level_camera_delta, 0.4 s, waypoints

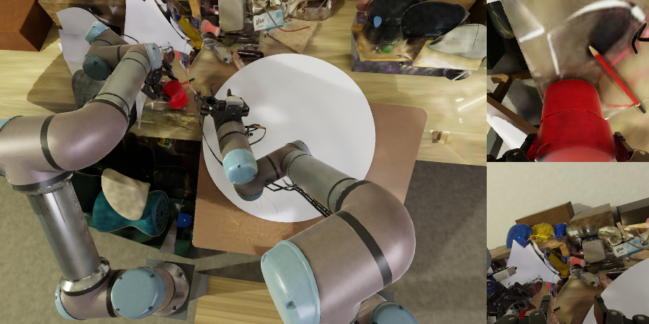R -119 733 505, -24 33 91, 94 33 12, 50. L -329 911 649, 59 79 -18, 30 -1 95, 83. Camera 982, -6 93 36, 100 7 0

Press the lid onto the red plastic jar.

R500500500500500500499 L500500500500500500505
